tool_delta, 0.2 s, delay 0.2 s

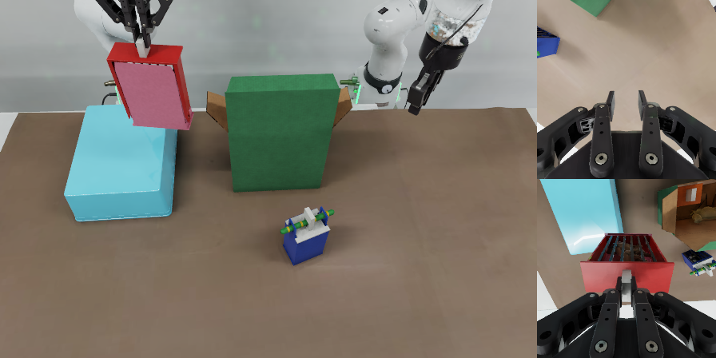R -213 423 607, -3 99 -15, 100 2 -7, 13. L 322 571 612, 0 100 0, 62 0 78, 34. Camera 889, 2 81 59, 100 -2 0

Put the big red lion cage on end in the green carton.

R558545462498501496487 L500500500500500500501
